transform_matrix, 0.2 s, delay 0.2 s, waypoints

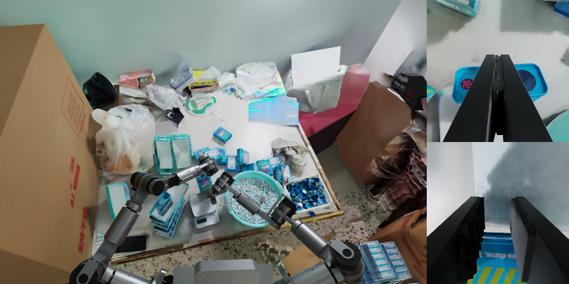R 458 29 61, 30 11 -95, -36 93 0, 21. L 550 67 139, 24 5 -97, 36 -93 4, 0. Camera -106 41 1398, 57 -3 -82, -3 -100 1
right matrix: -0.885 -0.356 0.301 0.458 -0.338 0.934 0.113 0.029 -0.321 -0.002 -0.947 0.061; gripper: 0.021
left matrix: 0.904 0.357 0.237 0.550 0.357 -0.933 0.045 0.067 0.237 0.044 -0.971 0.139; gripper: 0.000

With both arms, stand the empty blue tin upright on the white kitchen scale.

right matrix: -0.895 -0.358 0.268 0.440 -0.342 0.934 0.104 0.030 -0.287 0.001 -0.958 0.055; gripper: 0.020
left matrix: 0.911 0.373 0.179 0.528 0.363 -0.928 0.084 0.062 0.197 -0.011 -0.980 0.137
